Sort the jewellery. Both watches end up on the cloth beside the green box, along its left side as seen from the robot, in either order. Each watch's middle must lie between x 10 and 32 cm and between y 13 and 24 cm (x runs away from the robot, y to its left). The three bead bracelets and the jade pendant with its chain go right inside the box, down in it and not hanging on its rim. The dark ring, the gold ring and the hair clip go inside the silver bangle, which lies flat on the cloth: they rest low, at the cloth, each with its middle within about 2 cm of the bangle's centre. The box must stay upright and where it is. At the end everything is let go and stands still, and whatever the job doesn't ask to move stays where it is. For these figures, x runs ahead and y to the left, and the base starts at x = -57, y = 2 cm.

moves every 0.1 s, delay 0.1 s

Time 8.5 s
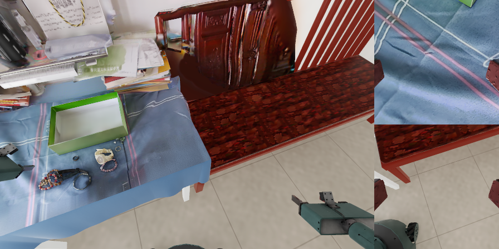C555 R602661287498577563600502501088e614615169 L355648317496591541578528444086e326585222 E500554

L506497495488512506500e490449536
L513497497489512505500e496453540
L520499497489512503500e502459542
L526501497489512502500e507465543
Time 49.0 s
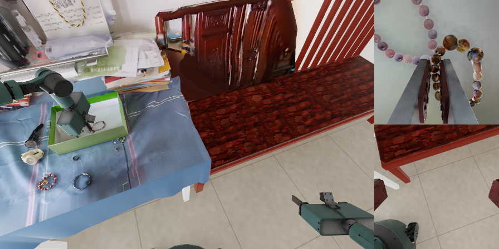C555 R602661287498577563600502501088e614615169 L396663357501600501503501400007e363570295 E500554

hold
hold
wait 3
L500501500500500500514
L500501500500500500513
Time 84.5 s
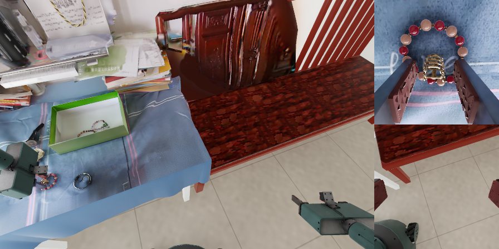C554 R602661287498577563600502502088e614615169 L373663302500600500530500405030e326564252 E500554

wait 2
L500501500500500500470
L500501500500500500470
L500500500500500500486
L500500500500500500486
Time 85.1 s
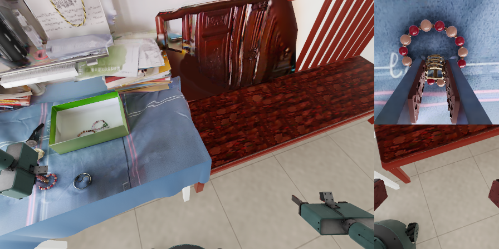C554 R602661287498577563600502502088e614615169 L373663302500600500530500405015e326564252 E500554

L500500500500500500486
L500489500
L500479500
L500486501
L500497501
hold
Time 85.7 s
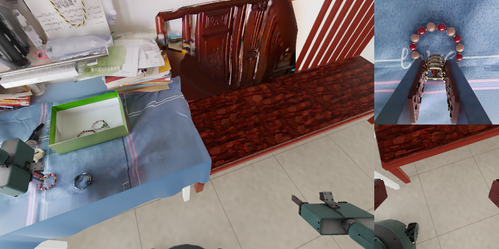C555 R602661287498577563600502502088e614615169 L373658302500600501530501405015e326563252 E500554

hold
L508500501499501500490e502501507
L530499502499504501490e510504525
L555500501500506501490e520509543
L571502497500508500490e528516550
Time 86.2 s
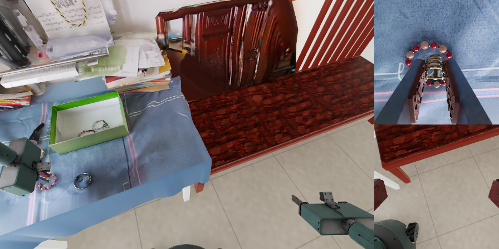C554 R602661287498577563600502502088e614615169 L381658303499600499528500404015e329565258 E500554

L569502492500508499490e530519545
L548502491500505498490e522515528
L520501495e509507511
L504500499
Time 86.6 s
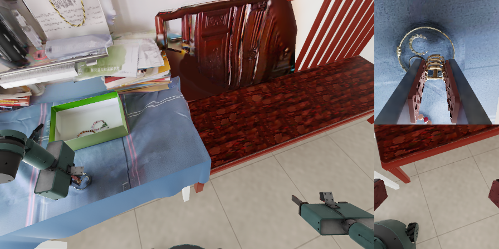C554 R602661287498577563600502501088e614615169 L406658300501600500519500402015e339570274 E500554

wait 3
L500502500
L500504500
L500504499
L500504499
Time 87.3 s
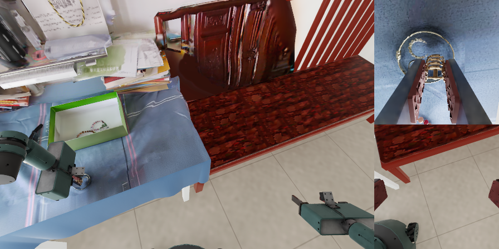C554 R602661287498577563600502501088e614615169 L406659300501600500519500402015e339571274 E500554

L500504500
L500504500
L501504499
L501504499
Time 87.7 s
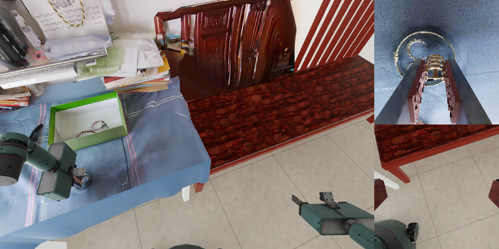C554 R602661287498577563600502501088e614615169 L406661300501600500519500402015e339572273 E500554

L500504500
L500505500
L500505499
L500504499
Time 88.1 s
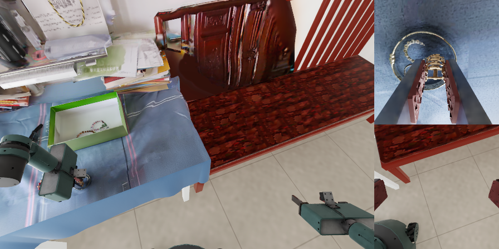C554 R602661287498577563600502501088e614615169 L406663300501600500519500402015e339573273 E500554

hold
hold
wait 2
L500500500500500500514
L500500500500500500512
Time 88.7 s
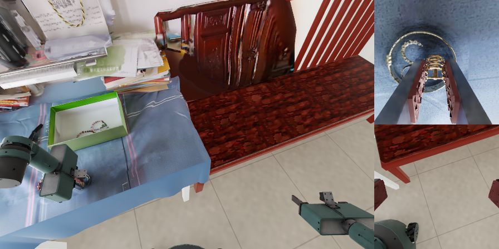C554 R602661287498577563600502501088e614615169 L405663299501600500520500402017e339573273 E500554

L500500500500500500505
hold
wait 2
L500489500
L500478500
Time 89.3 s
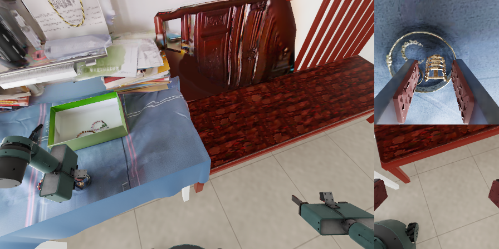C554 R602661287498577563600502501088e614615169 L405662299500600500520500402026e339573273 E500554

L500486501
L501497501
hold
hold
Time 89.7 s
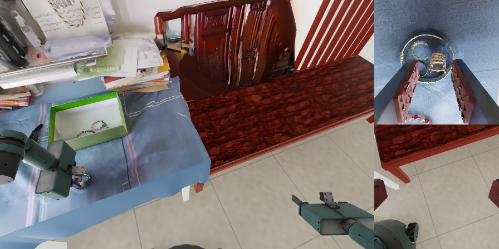C554 R602661287498577563600502501088e614615169 L406657300501600501519501402026e338570272 E500554

L491501501499496501500e496499495
L469504506499486500500e485497479
L445507510500475500500e474495460
L431507507500470500500e472495451
L435506501500472500500e477495453
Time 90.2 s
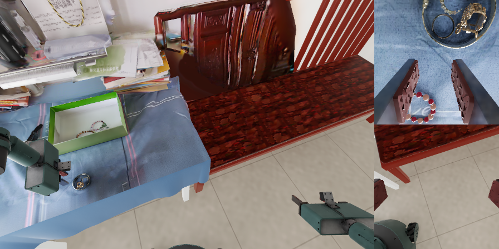C554 R602661287498577563600502502088e614615169 L389660303500600500544500410026e332569263 E500554

L456504498500481500500e487496468
L482501499500493500500e495498487
L497500500
hold
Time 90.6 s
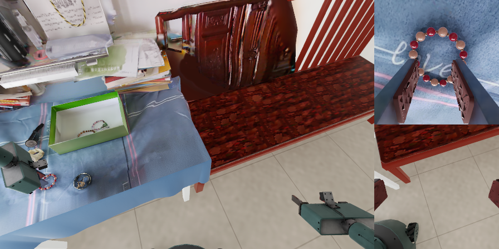C554 R602661287498577563600502502088e614615169 L373661302500600500564500423026e326568251 E500554

hold
hold
L501502500500500500540
L501503499500499500540
L501504499500499500534
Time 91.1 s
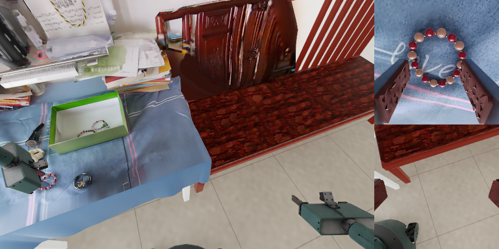C554 R602661287498577563600502502088e614615169 L374661303500600500564500423050e326568251 E500554

L502504499500500500515
L501502499
L500503500
L500504500
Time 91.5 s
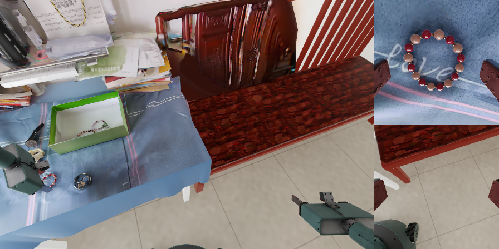C554 R602661287498577563600502502088e614615169 L374662302500600500564500423075e327568251 E500554

L500504500
L500504500
L500504500
L500504500
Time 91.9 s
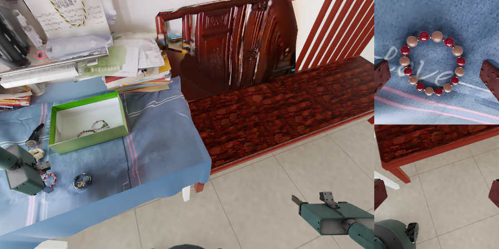C554 R602661287498577563600502502088e614615169 L375664302500600500564500423075e327569252 E500554

L500504500
L500503500
hold
hold
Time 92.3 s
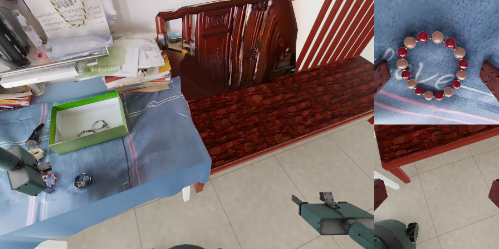C554 R602661287498577563600502502088e614615169 L374665302500600500564500423075e327569252 E500554

hold
L500500500500500500460
L501500500500500500460
L501500500500500500460
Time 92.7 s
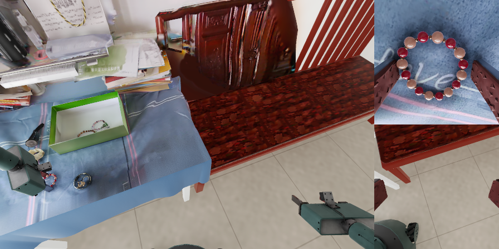C554 R602661287498577563600502502088e614615169 L375665302500600500564500423050e327569252 E500554

L500500500500500500460
L500500500500500500472
L500500500500500500485
L500500500500500500485
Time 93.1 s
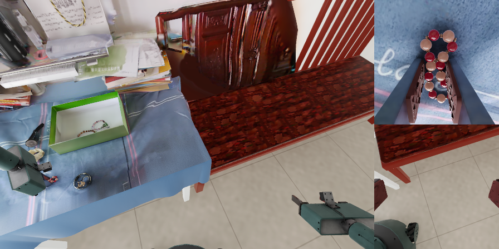C554 R602661287498577563600502502088e614615169 L375665302500600500564500423016e327569252 E500554

L500500500500500500485
L500485500
L500470500
L502462516
L502459531
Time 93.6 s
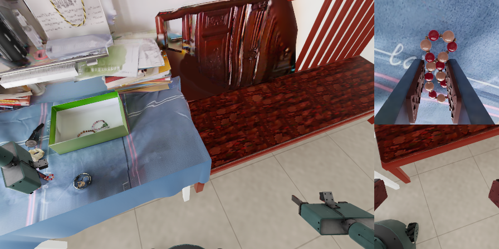C555 R602661287498577563600502502088e614615169 L374655303500600499564499423016e327566253 E500554

L503457535
L504457536
L503475521
L502494505
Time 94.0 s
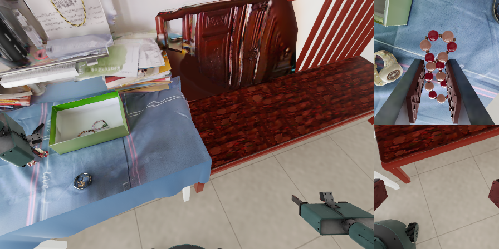C554 R602661287498577563600502501088e614615169 L376640317500600500564500423016e329562260 E500554

hold
hold
hold
L500501503e501500502
L500502511e504499509
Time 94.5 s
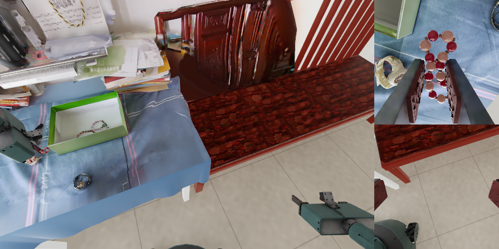C554 R602661287498577563600502502088e614615169 L376639318500600501564500423016e331561263 E500554

L499502521499501500490e509498517
L500503530e514497525
L502502537499500500490e518497530
L503501541e522496533
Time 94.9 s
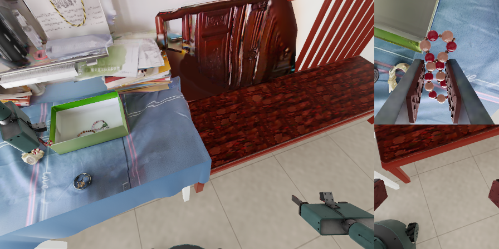C554 R602661287498577563600502502088e614615169 L375641328500600499564499423016e334560269 E500554

L505500542499501500490e525496533
L506498541e526496531
L507497538501501500490e525496527
L506497533e522496521
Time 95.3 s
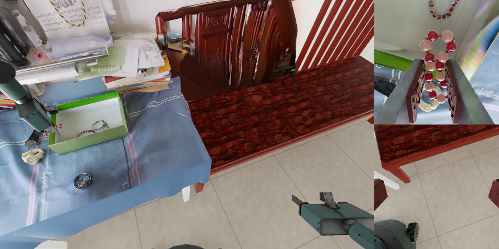C554 R602661287498577563600502501088e614615169 L377640346500600498563499422016e344558282 E500554

L505497525501500500490e517497516
L504498514e510498508
L502499505e503499503
hold
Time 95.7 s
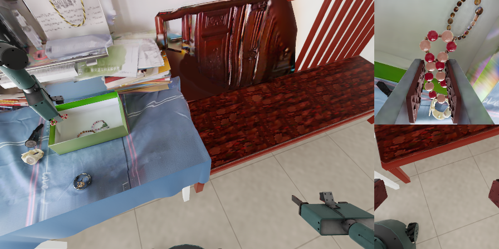C554 R602661287498577563600502501088e614615169 L378639355500600500563500422016e351558288 E500554

hold
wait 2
L501524501e502513501
L501569501e508536503
L500578497e509540502
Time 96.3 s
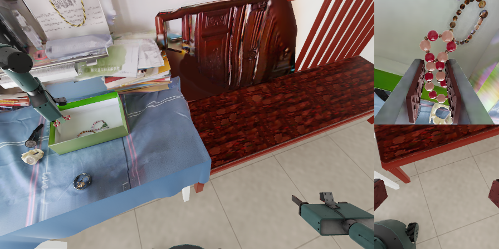C554 R602661287498577563600502501088e614615169 L379647356501600501563500422016e352560289 E500554

L500540495e504520500
L500509498
hold
hold
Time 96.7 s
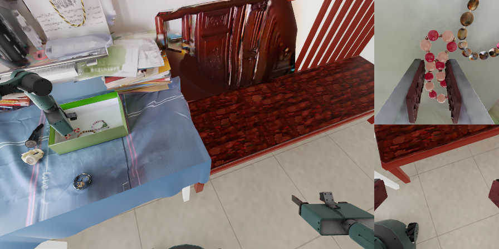C554 R602661287498577563600502501088e614615169 L378663355500600499563499422016e355569290 E500554

hold
L500500500501501500540
L500500500501501500540
L500500500500500500540
L500500500500500500527
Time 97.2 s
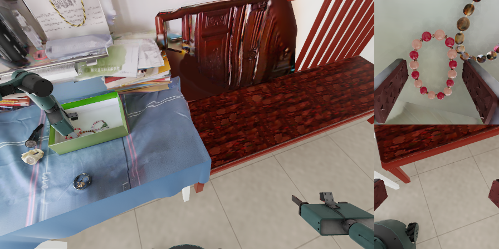C554 R602661287498577563600502501088e614615169 L379663355500600500562500421054e355569290 E500554

L500500500500500500509
hold
hold
hold
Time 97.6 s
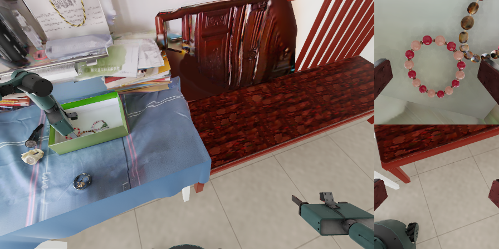C554 R602661287498577563600502501088e614615169 L379663355500600500562500421071e354569290 E500554

hold
L500485500
L500470500
L500464501
L499463501
L500463501
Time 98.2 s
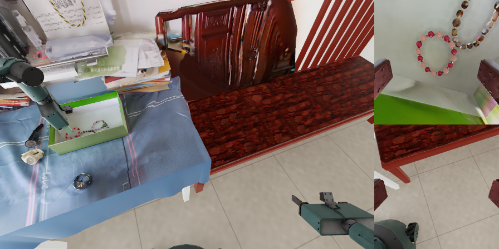C554 R602661287498577563600502501088e614615169 L379650355499600500561500421071e352564289 E500554

L500462500
L490460488
L481458477
L487476486
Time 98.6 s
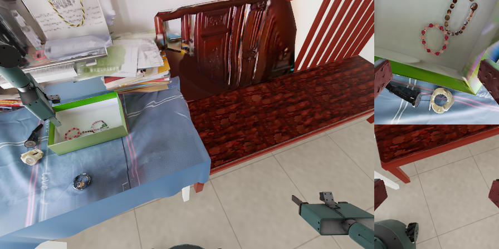C554 R602661287498577563600502501088e614615169 L375631350500600500561500421071e348557285 E500554

L496494497
hold
hold
hold
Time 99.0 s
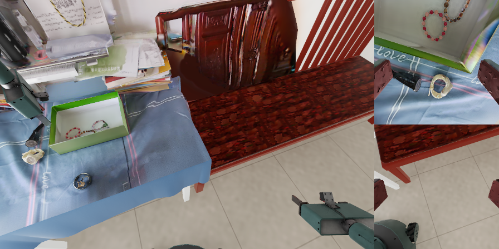C554 R602661287498577563600502502088e614615169 L374629349500600501562500422071e344555282 E500554

hold
hold
hold
hold
